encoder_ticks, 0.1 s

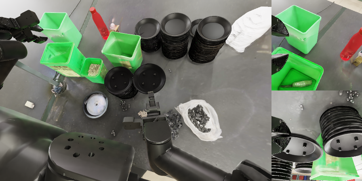R joints -29 -81 98 -139 29 44 -15, 304 -214 176, 74 34 -58, 54 20 81, 5. L joints -4 47 -9 -131 -72 68 -92, 436 417 338, 53 23 -82, -64 -53 -56, 38. Camera 108 -324 857, 27 26 -93, 30 -94 -18
1719,1123,3163,468,2381,2547,1877,5,2003,2585,1942,555,1224,2821,999,38

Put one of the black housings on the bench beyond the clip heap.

1724,1179,3127,544,2249,2596,1819,0,2003,2585,1942,555,1224,2821,999,39
